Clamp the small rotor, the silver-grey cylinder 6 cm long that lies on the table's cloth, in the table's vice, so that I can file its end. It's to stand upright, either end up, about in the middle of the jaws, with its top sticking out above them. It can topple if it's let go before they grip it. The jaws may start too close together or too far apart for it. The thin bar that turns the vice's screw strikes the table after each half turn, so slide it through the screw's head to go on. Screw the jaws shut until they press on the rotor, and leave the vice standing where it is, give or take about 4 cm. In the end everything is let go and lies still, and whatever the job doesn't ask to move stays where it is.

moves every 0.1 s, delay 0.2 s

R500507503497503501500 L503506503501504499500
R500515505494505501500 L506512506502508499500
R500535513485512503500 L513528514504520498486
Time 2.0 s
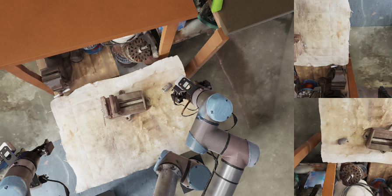C579 R537756313480588544408499461087 L391752254483587545406499466088

R500553520478519504500 L520542521506530497486
R500569526470525506493 L526555528509539495474
R500580530466529506493 L530563532510545495474
R499586533463531506490 L533568534511548494472
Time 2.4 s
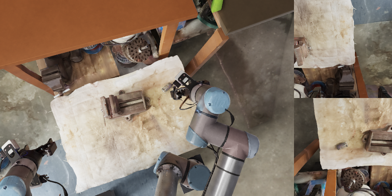C579 R537763315481591536405493469087 L394758257491586549402501480083

R499589534462532506490 L534570534512550494476
R498591534461533507491 L535572534512551494473
R498591533460533507494 L535572534513552493477
R498592533460534507492 L535572534513552493473
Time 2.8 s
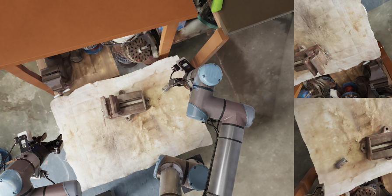C579 R538783323481597512402482498080 L402774266516582555402506519058

R498591534460534507493 L535572533513552493477
R498591534460534507493 L534572533513552493473
R498591535460534507494 L534573533512552493477
R498589534461533507493 L533572532512550493474
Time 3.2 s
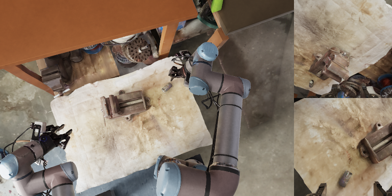C579 R537805331475596486407480532073 L411792274544575549420508560035

R498587533462532507494 L532569532512549493478
R499573528468527506495 L527558527510541494481
R499559522474521505500 L523547522508533495485
R500539515483514503500 L515531515505522496492
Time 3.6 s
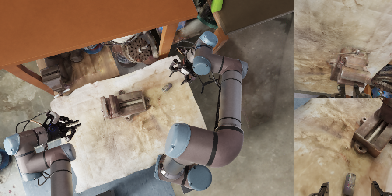C579 R537826340462585465421490561067 L419809282565569532453504588012

R500524509489509502500 L510519509503513498500
R500513505494505501500 L505510505502507499500
R500506503497502500500 L503505503501504499500
R500503502 L502502501
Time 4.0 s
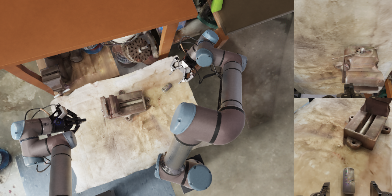C579 R537837344453577457431499572064 L423818286573565520473501596000

hold
hold
hold
hold
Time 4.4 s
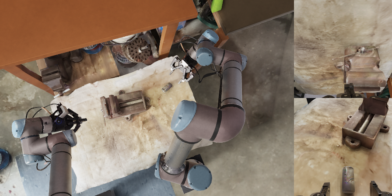C579 R537838344453576456432500573064 L423819286574564519475500597000

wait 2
R498504498 L514516498
R497509497 L529532496
R493523493 L545551494
R489535489 L556563493
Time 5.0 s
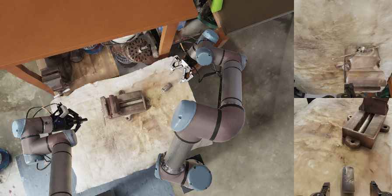C579 R537838344453577456432500573064 L424819286574564519476500597000

R486544487500501501500 L556563493
R484550485 L553559492
R486546487 L540551492
R488541489 L529545491
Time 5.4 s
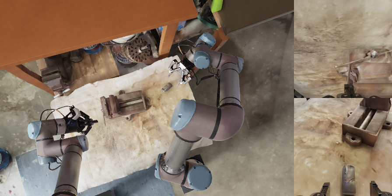C579 R534845342453577456432500573064 L436833285574564519475500597000

R491531492 L517539493
R494523494 L510535494
R496515496500501500481 L505525496
R498509497500501500481 L502518497
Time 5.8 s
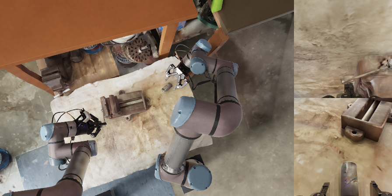C579 R531855340452576456432500574064 L444844283575564519475500597000

R499505498500501500460 L485510496
R499502499500500500460 L469505494
R499501499500500500460 L459508518
R500500500500500500460 L455511542
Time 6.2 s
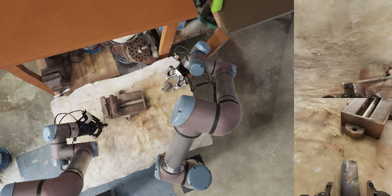C579 R531858339452576457433500574050 L444849282574564519476500597000

R500499500500500500464 L459515566
R500498500500500500470 L463519582
R500497500500500500470 L470519590
R500497500500500500470 L474518594
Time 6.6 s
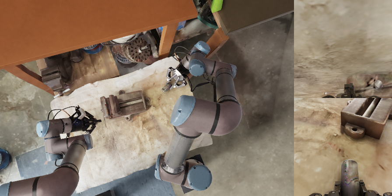C579 R531858339452576457433500574031 L435851291574564519476500597000

R500497500 L484515588
R500497500 L492512581
R500497500 L506508561
R500497500 L518506543
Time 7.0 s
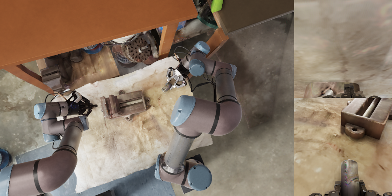C579 R531858339452576457433500574031 L428855313574564519475500597000

R500498500 L521504509
L520502482
L516502465
L513500455
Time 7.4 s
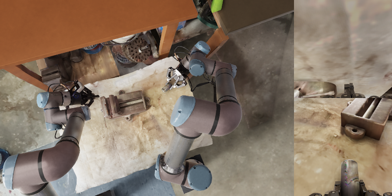C579 R531857339452576457433500574031 L431857324575564519475500597000

L510499457
L509499459
L495499468
L480499475
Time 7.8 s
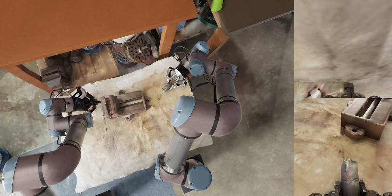C579 R531857339452576457433500574031 L435857314575564519475500597000

L479499484
L482499490
L488499495
L494499497
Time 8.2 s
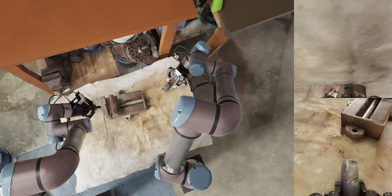C579 R531857339452576457433500574031 L432857308574564519476500597000

L496499498
L498499499
hold
hold
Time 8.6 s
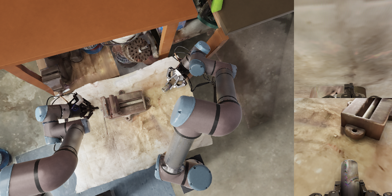C579 R531857339452577457433500574031 L430857307574564519475500597000

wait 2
R498492500503498499490 L508500478
R496484499507496498490 L514500455
R489464496517491495490 L526501434
R484445495526486492490 L537501421
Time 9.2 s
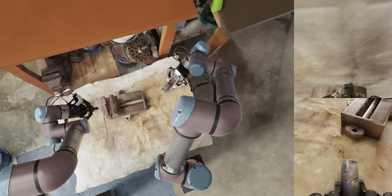C579 R530857339452577457432500574031 L430857305574564519475500597000

R472435490534482490490 L543501416
R462429486540479489490 L547501416
R447434479543478488490 L535476441
R435441474545477487490 L523452467
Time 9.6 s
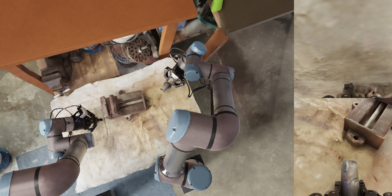C579 R527846338461586467425491565031 L438857288574564519475500597000

R426447470545476487490 L509432498
R419452467546476487490 L500420521
R416454466546476488490 L491422545
R413455465546476488490 L486426562
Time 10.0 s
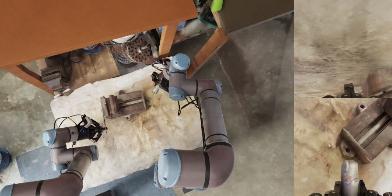C579 R512832332475597495412480544031 L444848278574564519475500597000

R412457464546476488490 L481441578
R411458464546476488490 L478454589
R409465462545477488490 L477477597
R408471461544477489490 L476497602
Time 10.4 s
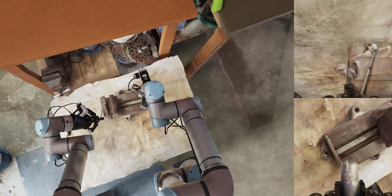C579 R491823325484595527404479516031 L442831292574564519475500597000

R408481461541479490490 L477523600
R409489461539479490490 L477544597
R424494466532483492490 L480568583
R438497472526487494490 L482586571
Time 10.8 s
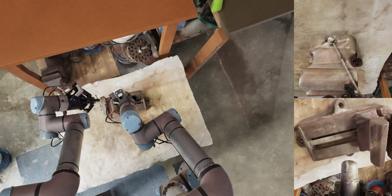C579 R469816316485581557401489491031 L436828315574564519475500597000

R459498480518491496490 L487579550
R475498488511495498490 L491568534
R487498494506497499490 L494547523
R494498498503499500490 L495529517
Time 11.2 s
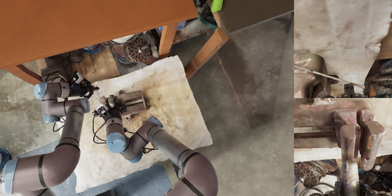C579 R453815310482567572403499477031 L432845333574564519475500597000

R497498500 L492516530
R498498500 L488508544
R499498501 L489510538
L492515527
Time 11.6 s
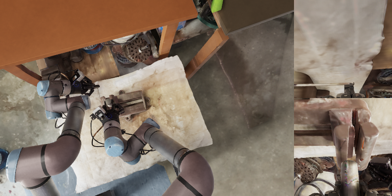C579 R451815308481565574403500475031 L431854339574564519475500597000

L501514491
L509511459
L515507432
L518502415
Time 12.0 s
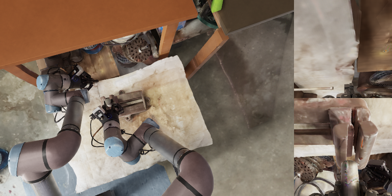C579 R451815309481564574403500475031 L429856345574564519475500597000

L518500409
L518500408
L515499423
L513499437
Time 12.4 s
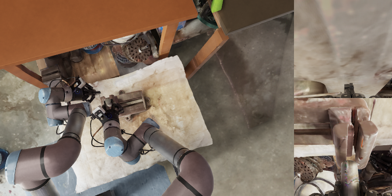C579 R451815309481564574403500476031 L433858327574564519475500597000

L497498456
L482498469
L486499458
L495499443
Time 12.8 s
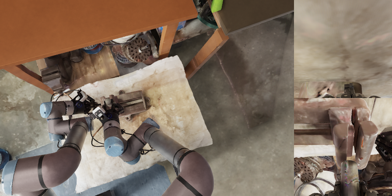C579 R451815309481564574403500476031 L435857311574564519475500597000

L514500428
L530501418
L540501415
L546501415
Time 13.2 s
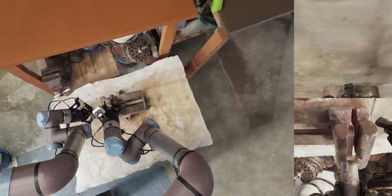C579 R451815309481564574403500476031 L433857298574564519475500597000

L535476441
L522452467
L509432498
L499420522
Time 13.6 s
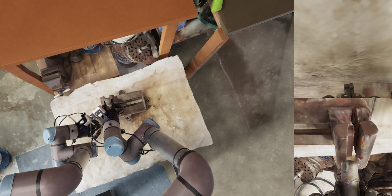C579 R451815309481564574403500476031 L443856280574564519475500597000

L491422545
L486426562
L481441578
L478454589
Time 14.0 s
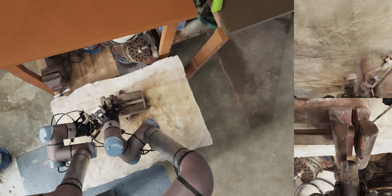C579 R451815309481564574403500476031 L443839283574564519475500597000

L477477597
L477497602
L477523600
L478544597
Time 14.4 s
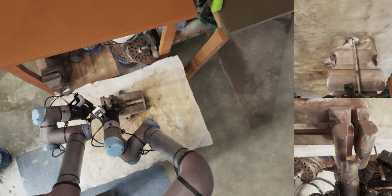C579 R451815309481564574403500476031 L439827303574564519475500597000

L480568583
L482586570
L487579550
L491568533
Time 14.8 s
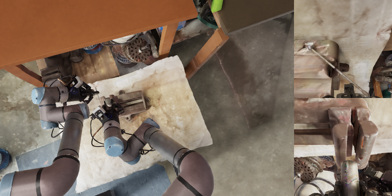C579 R451815309481564574403500476031 L434835326574564519475500597000

L493547523
L495529517
L491516530
L488508544
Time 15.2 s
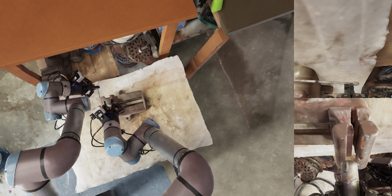C579 R451815309481564574403500476031 L432852336574564519475500597000

L489510538
L492515528
L501514492
L509511459
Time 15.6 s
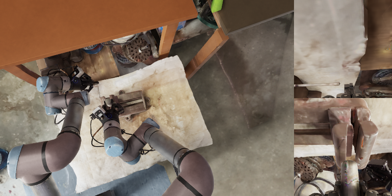C579 R451815309481564574403500476031 L429855344574564519475500597000

L515507432
L518503415
L519500409
L518500408
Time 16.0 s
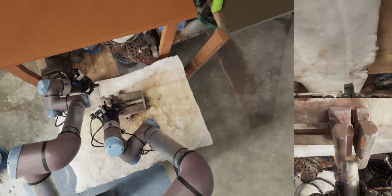C579 R451815309481564574403500476031 L430858338574564519475500597000

L515499422
L513498437
L497498455
L482498469
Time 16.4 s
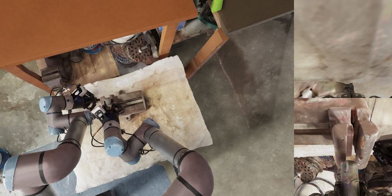C579 R451815309481564574403500476031 L434857317574564519475500597000

L480499481
L482500489
L489500495
L494500497
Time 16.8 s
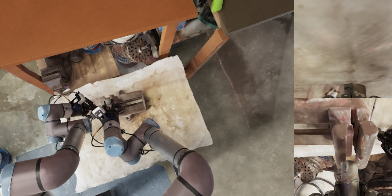C579 R451815309481564574403500476031 L432857308574564519475500597000

L497500499
hold
hold
hold
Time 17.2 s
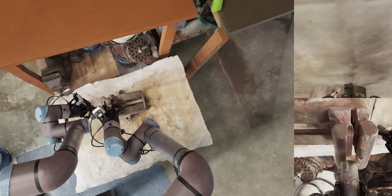C579 R451815309481564574403500476031 L430857307574564519475500597000

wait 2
L506500477
L513500454
L525501433
L536501420
L544501415
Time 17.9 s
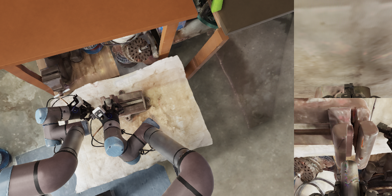C579 R451815309481564574403500476031 L431857303574564519475500597000

L548501415
L536476440
L523452466
L509432497
